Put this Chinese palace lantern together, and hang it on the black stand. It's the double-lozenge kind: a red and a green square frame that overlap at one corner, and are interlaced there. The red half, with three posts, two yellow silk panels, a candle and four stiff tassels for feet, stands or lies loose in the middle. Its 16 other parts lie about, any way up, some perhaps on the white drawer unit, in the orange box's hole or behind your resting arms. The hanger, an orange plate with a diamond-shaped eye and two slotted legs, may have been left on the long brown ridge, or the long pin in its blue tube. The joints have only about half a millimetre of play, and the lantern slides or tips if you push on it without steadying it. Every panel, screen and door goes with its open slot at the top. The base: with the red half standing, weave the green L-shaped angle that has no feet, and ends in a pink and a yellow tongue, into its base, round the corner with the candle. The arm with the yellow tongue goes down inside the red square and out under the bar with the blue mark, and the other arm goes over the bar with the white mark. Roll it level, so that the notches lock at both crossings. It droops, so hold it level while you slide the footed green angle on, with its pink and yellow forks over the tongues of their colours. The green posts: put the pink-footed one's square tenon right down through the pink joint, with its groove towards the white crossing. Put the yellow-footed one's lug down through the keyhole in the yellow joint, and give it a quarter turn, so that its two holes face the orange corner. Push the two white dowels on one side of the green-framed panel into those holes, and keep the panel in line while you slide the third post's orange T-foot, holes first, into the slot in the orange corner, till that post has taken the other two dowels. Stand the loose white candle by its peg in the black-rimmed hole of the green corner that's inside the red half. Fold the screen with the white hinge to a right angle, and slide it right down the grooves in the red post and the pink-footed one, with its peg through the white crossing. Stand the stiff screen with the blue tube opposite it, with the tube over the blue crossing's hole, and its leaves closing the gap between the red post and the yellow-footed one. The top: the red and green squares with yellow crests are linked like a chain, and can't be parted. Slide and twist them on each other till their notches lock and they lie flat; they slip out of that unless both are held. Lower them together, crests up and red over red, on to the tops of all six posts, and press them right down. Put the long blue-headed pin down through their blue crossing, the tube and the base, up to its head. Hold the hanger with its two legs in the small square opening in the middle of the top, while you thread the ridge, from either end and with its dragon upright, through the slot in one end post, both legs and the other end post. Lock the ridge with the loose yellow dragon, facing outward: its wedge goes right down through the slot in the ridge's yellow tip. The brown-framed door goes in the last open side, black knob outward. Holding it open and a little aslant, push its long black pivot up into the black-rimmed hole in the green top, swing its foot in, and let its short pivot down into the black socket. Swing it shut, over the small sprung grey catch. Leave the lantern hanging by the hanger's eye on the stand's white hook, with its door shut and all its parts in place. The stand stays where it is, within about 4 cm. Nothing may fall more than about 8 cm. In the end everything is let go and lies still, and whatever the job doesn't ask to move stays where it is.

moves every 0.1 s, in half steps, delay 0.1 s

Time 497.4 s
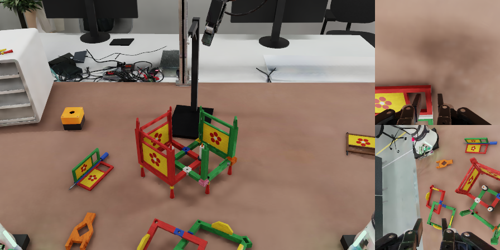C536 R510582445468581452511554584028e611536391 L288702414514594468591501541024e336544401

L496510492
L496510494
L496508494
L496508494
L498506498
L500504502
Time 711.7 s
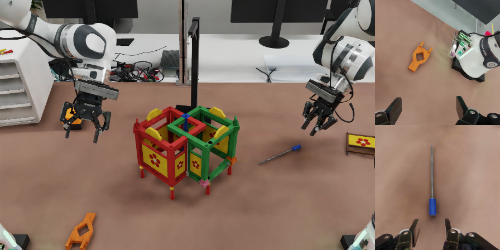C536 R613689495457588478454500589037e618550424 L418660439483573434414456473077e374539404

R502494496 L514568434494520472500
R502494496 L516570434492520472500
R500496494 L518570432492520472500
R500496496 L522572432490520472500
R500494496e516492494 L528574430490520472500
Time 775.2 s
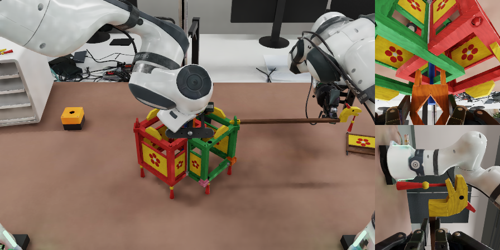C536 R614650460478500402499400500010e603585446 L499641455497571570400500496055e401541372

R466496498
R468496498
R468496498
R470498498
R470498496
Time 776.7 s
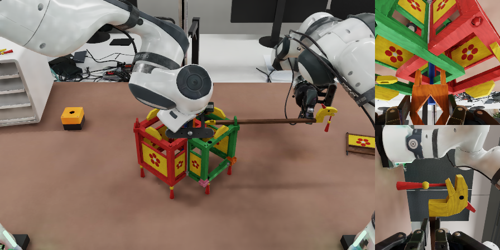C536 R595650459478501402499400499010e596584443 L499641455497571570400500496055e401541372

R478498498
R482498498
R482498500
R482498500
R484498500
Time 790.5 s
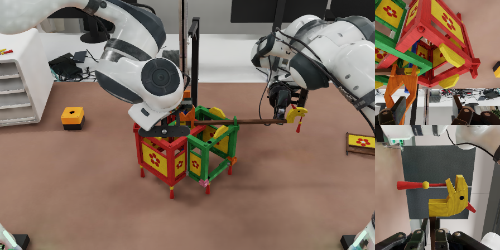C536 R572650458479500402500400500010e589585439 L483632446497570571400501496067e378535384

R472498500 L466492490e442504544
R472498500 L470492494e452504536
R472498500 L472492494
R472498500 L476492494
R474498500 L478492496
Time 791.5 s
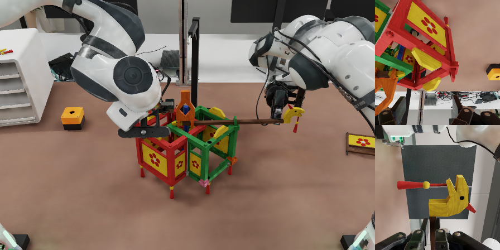C536 R570650458479500402501400499010e588585439 L473633445498572570400501496067e365535394

R478500500 L496486498
R482500500 L498486498
R490500500 L500486500
L500486500
L500488500
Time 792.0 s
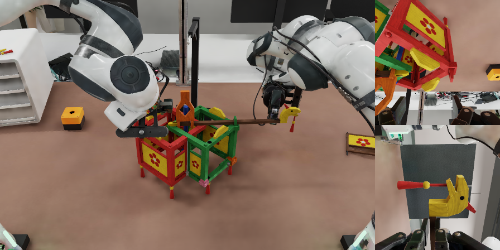C536 R567650458479500402500400500010e588585439 L472632444499572570400502497067e364536395

L498492502
L496496502
L496500502
hold
hold
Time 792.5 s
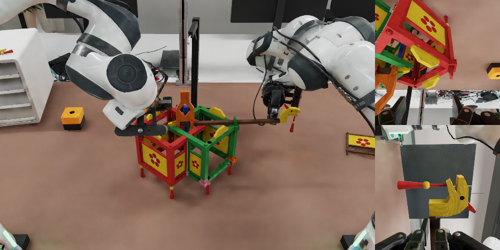C536 R567650458479500402500400500010e588585439 L472631444500571570400503497067e362536395

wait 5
R492500500
R480500500
R470500500
R464500498
R458500496
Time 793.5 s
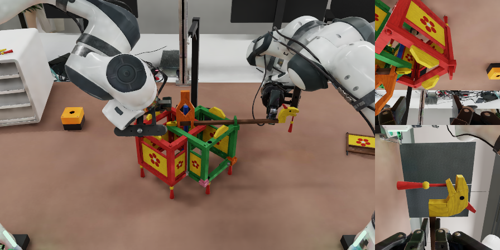C536 R565650458477500403499400500010e588585439 L472631444500571570400503497067e362536395

R456500496
R456500496
R458502496
R458502496
R458502496
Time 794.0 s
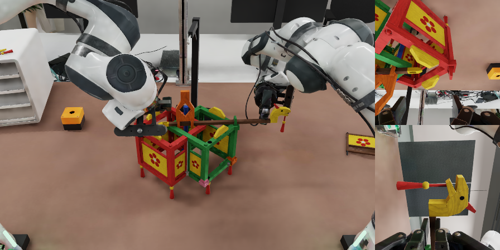C536 R558650458477499403499400501010e586586438 L472631444500571570400503497067e362536395

R458502496504496502491
R458502496504496502491
R458502496
R462502496
R466502496
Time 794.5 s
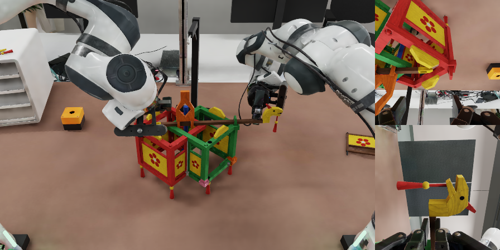C536 R552650458478500403499400500010e585587438 L472631444500571570400503497067e362536395

R468502496
R468502496
R468502496
R472502496
R478502496
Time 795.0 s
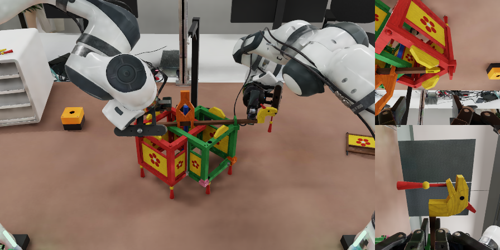C536 R549650457478500402499400501010e584588437 L472631444500571570400503497067e362536395

R482502496
R486502496
R486502496
R488502496
R492500496
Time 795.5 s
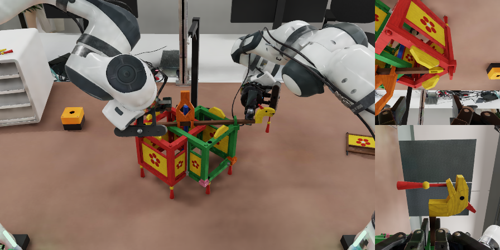C536 R547650457478500402499400500010e584588437 L472631444500571570400502497067e362536395

R496500498
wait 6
R500500500
R498500500500500502491
R496500500
R494500500
R492500500
R490500500
R490500500
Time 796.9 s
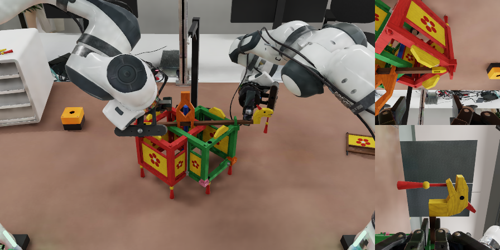C536 R545650457479501402500400499010e583588437 L472631444500571570400503497067e362536395

R488500500
R488500500
R488500500
R488500502
R488500502
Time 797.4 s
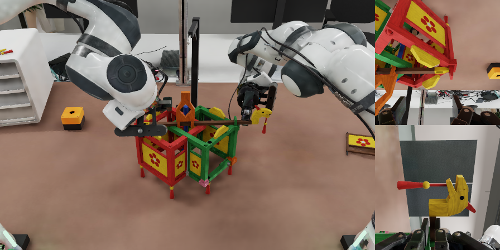C536 R544650456479500402500400499010e583589437 L472631444500571570400503497067e362536395

R492500502
R494500502
R496500502
hold
hold
hold
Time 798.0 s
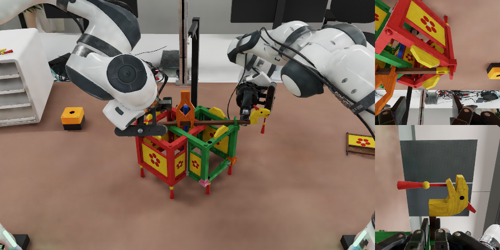C536 R543650456479501402500400499010e583589437 L472631444500571570400502497067e362536395

hold
hold
hold
hold
hold
R502500500500502500514
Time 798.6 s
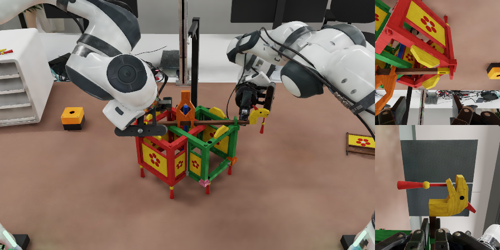C536 R543650457479501402501400499010e583589437 L472631444500571570400502497067e363536395

R502500500500502500512
R502500500500502500512
hold
hold
hold
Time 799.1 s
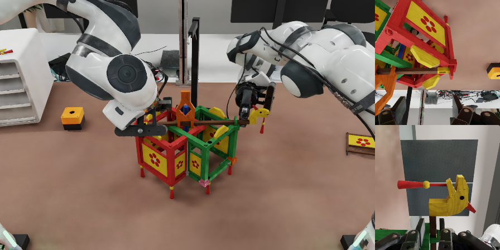C536 R543650457479501402501400499022e583589437 L472631444500571570400502497067e363536395

hold
hold
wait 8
R502496508
R502496516
R504496526
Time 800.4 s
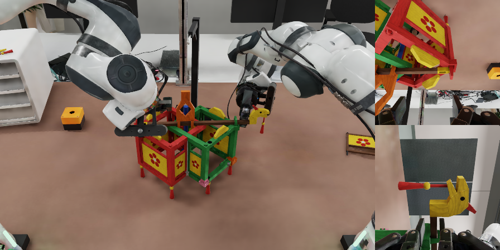C536 R543651457478501402501400499022e583589437 L472631444500571570400502497067e363536395

R506494534
R526488540500498500495
R544482542498496498495
R560478534498496498491
R570478526498494498500
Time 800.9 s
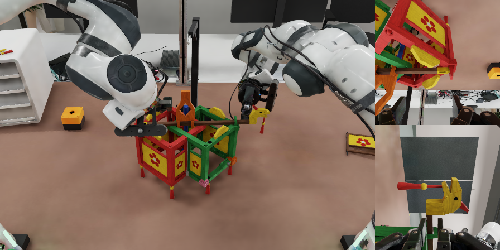C536 R545648461476501403502400499017e585589438 L472631444500571570400502497067e363536395

R578480516500492498492
R580478510500492498500
R580474506500492500492
R578468504500494500495
R576468492500494500492
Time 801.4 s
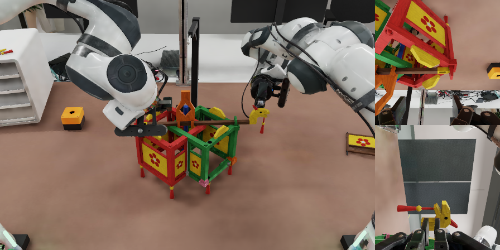C536 R557646464476500403501400500007e588588440 L472631444500571570400502497067e363536395

R572468480500496500495
R554474468
R534478460
R516486456
R504492454
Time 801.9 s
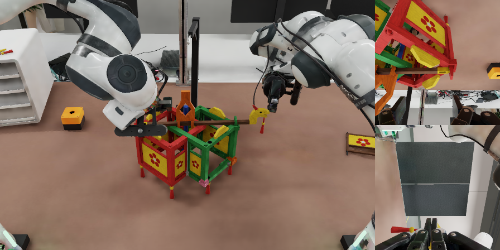C536 R566642462476499403501400500001e590584439 L472631444500571570400502497067e363536395

R498496464504494500500
R498498474504494500500
R500498484504496500500
R502498492
R500498494
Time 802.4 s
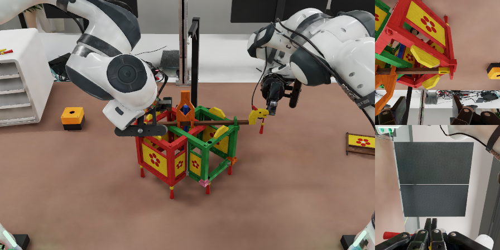C536 R564641457477499403501400501001e588581436 L472631444500571570400502497067e363536395

R498498496
R490498496
R484498496
R478498496
R474496496
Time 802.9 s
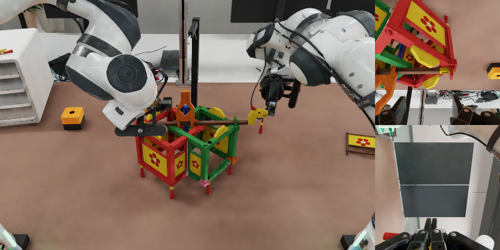C536 R563642457478499403502400501001e587581436 L472631444500571570400502497067e363536395

R472496498
R472496500
R478496502
R478496502
R478496504
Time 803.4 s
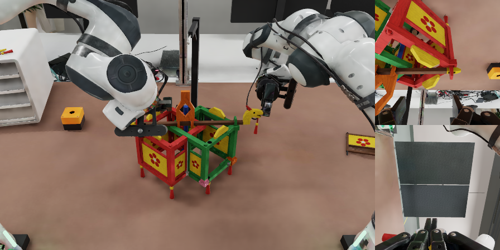C536 R559642456478499402503400500001e586581435 L472631444500571570400502497067e363536395

R480496504
R482496504
R482496504
R482496504
R482496506
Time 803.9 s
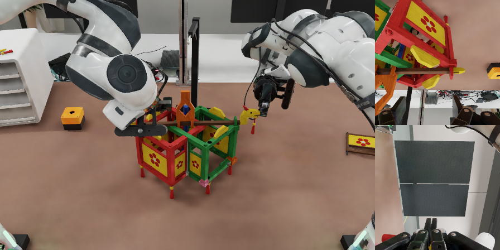C536 R557642455477499403503400501001e586581435 L472631444500571570400502497067e363536395

R486496506
R488496506
R490496506
R492496508
R492496508
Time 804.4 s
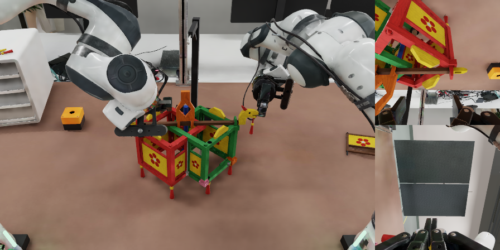C536 R556642455477499403502400501001e585581435 L472631444500571570400502497067e363536395

R494496508
R496496506
R500498506
R504498504
R506500504
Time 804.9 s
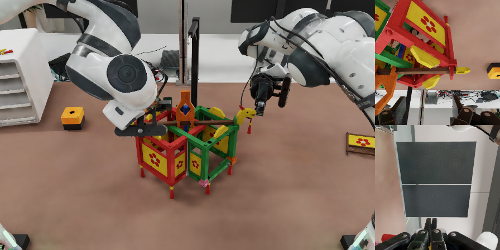C536 R554641456478501402501400499001e585580435 L472631444500571570400502497067e363536395

R504500502
hold
hold
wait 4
R510498512 L498476504490488502500
R518496526 L496454506482474502500
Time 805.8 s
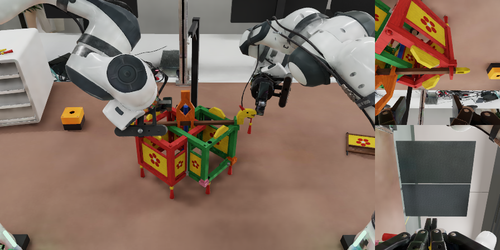C536 R555641456478500403501400499001e587580435 L472631444499572570400503497067e363536395

R528494540 L490428522476464502500
R534494550 L486412536476460502500
R530500540 L488432534484472502500
R528506532508502500500 L480438540486472502500
R524510522520506500500 L470442542486470504500
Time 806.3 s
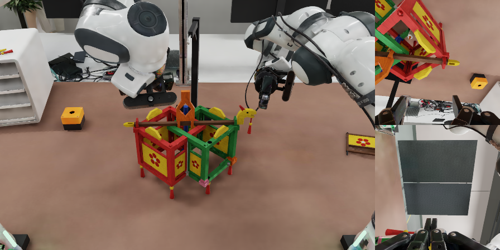C536 R558639462476502403501400497001e590581438 L470619448487582556403501477067e363536395

R520510514524506500500 L470450540486472504500
R532510510530508500514 L464442550486472504500
R546510502534510502505 L458440556486470502500
R552512494534510502505 L454442556486470502500
R564516490532512504500 L448442562486470502500
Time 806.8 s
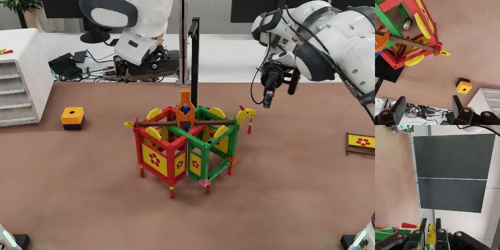C536 R563641468471518406499402482009e592577437 L464610454479587544408498460067e364536396

R572520486532512504500 L442442566486468502500e506502506
R578526486532512504500 L436442568486468502500e508500504
R584530484532512504505 L434444566486468500500
R590532482532510504505 L432446564486468500500
R592532482532510504505 L430448562488468500500
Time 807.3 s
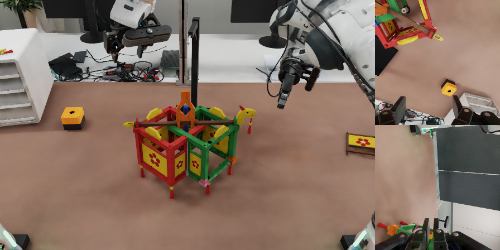C536 R576645471464537414496407462008e594567431 L455600465475592530417495444067e364537398

R566522478522506506500 L446462546492478502500
R566522480522506506500e524450466 L442464548494478502500
R572526482524504504500e528452468 L434466550492476504500
R586532484528504504500 L422462558490472502500
R566520482520502504500 L434470550494478504500
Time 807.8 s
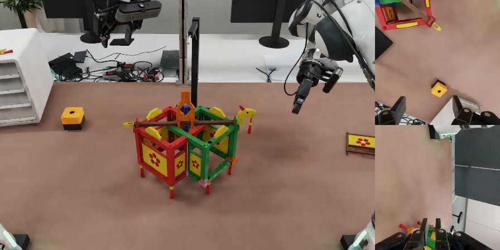C536 R590651472458549424493415449011e598560427 L447593473474595519426493433067e364537399

R570518482520504506506 L428470552494476502500
R574522484522504504506 L424470550492474502500
R588530488526504504505 L414468556490472502500
R568520484518502504500 L426476548494478504500
R570520484520502506500 L422474548494478504500e516500496
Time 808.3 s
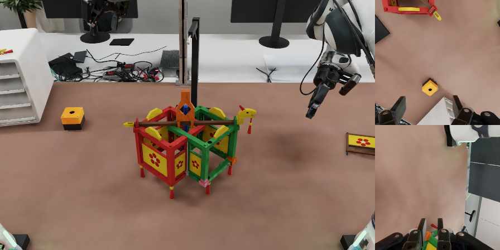C536 R603656474455559433490422438017e601556425 L436587482476597510436492424067e365537399

R576524486522502504500 L420476546494476504500e516500500
R588530490526504504500 L410474550492472502500
R570520486518502504500 L428482538492478502500
R572518486518502506505 L424482538492478500500
R574522488522502506505 L420484536492478500500
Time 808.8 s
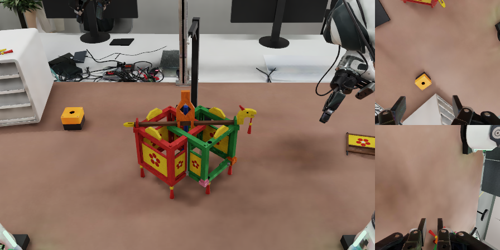C536 R616662474451566443487430430017e605554424 L425582491477597503447490416067e367537400

R586528492526504504505e540476488 L408484542490474498500
R566518488520502504500 L426492532492480498500
R566518486520502506500 L424498534490478494500
R570520488524502506500 L424504536488478492500
R580528492528504504500 L412506542486474492500
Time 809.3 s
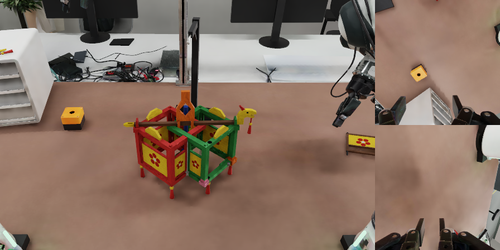C536 R629667476449572453484438423022e609553425 L413577497478598500457490410067e367538403

R560520490522502504500 L432514534486478492500
R560520492522504506505 L430518538488476490500
R562524498526506508505 L424522542488474492500
R574530502532508506505 L410520548490470492500
R558522498524506506500 L426520540490476494500
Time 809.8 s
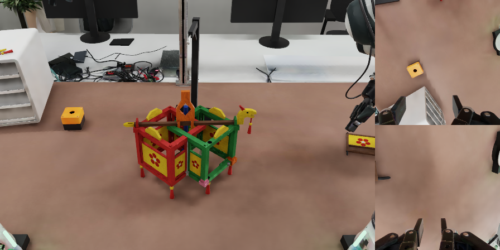C536 R642673476448577464481448417026e613553426 L402574503484599494468489406067e363541408

R562526498526506506500 L422522542492474494500
R564530502530506504500 L418526544492472496500
R576538504534508504500 L406526548492470496500
R558530498526504504500 L422528538492476498500
R558532496526506502500 L418530542492474496500
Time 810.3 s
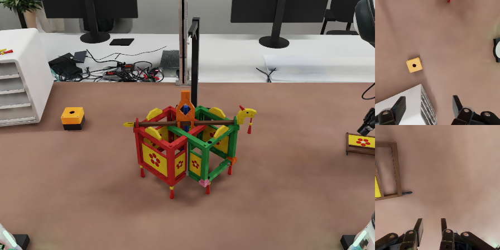C536 R654678478445581480476461411027e619553427 L389572509492599491480489403067e359544413

R558538502528506502500 L412534542492472496500
R564544504532506500500 L400534547492468496500
R550536498524502500500e530506510 L418536538492476498500
R548536496526504500500e528504508 L416538540492474496500
R542534498530506500500 L412542540492472496500
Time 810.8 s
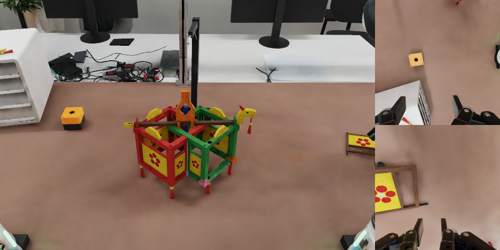C536 R664683479443582496470474408027e625553429 L377572515499599490492490401067e355547418

R542536502534506500500 L400544541494466496500e474536542
R532528494526504498500 L418544534492474498500e478530536
R524526494526504498500 L416546534494472496500
R518524496528506498500 L420548532494472492500
R514524498534506498500 L412552534494468490500
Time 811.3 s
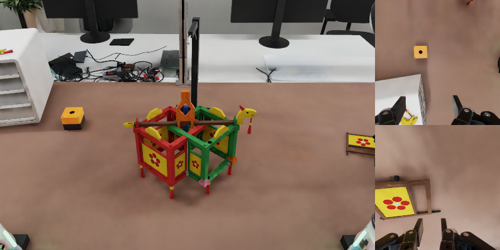C536 R670687480443581512464489407027e629554430 L363573520504599491506490401067e351550422

R510518494526504498500 L430550528494474490500
R506510490518500498500 L426556528496472488500
R504502492510498498500 L420560530498468486500
R502500496508498498500 L408564530498464484500
R502498496508498498500 L398572525498462484500
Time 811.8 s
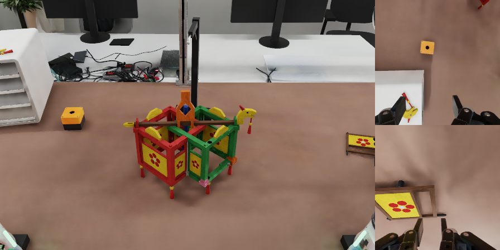C536 R671690480443580521461497408027e631554430 L350575524510599494520492402067e346553423

R502498496508498496500 L396580523500460482500
R502498494508498498500 L402582519500462484500
R498496494 L406590514500460486500
R498494496 L410594508500460486500
R498494498 L422592502498464488500
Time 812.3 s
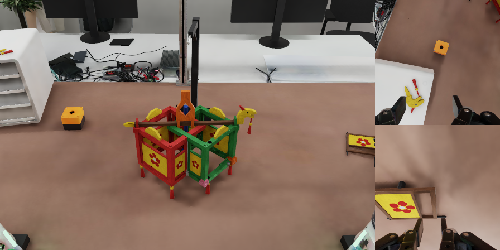C536 R672690480444580523462500407027e631554429 L333581530521598504539495408067e337554419

R500494500 L424596492500462488500
L426600486502460488500e472466422
L438594480500464490500e484466426
L438604470502462492500
L438612468502458492500
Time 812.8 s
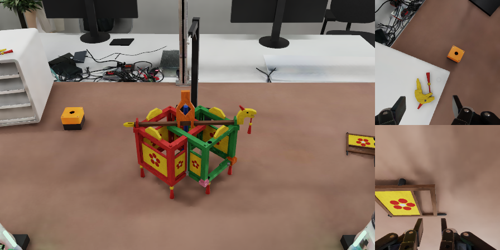C536 R671689480444579525462501408027e631552428 L320589533530594517556497417067e330551411

L448604466500464494500
L456608460500464494500
L466604462500466494500
L474600466502468494500
L480590464498474496500
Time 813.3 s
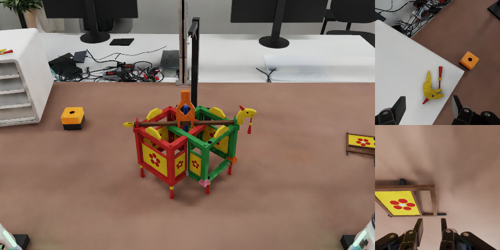C536 R671689480444579525462501408027e631552428 L312599533531590531571500429067e332546401

L488584466498478496500
L494576468498480496500
L496572470500482496500
L496570470498482496500
L494568470498484496500
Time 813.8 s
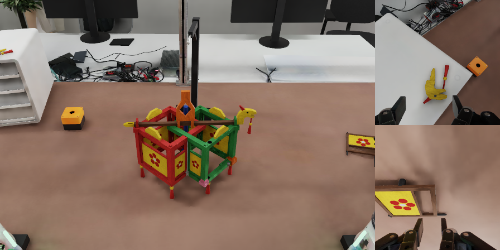C536 R671689480444579525462501408027e631552428 L310605533529588538578501438067e335543396

L496566470498486496500
L496566472500486496500
L496560470498490498500
L496556470496492500500
L496548470494496500500
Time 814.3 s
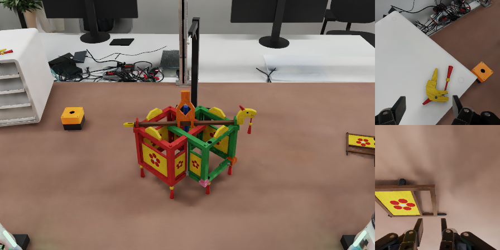C536 R671689480444579525462501408027e631552428 L310609533528585543583501444067e338541395

L498544472494496500500
L498542472494498498500
L498542472494498498500
L498538476
L498528484
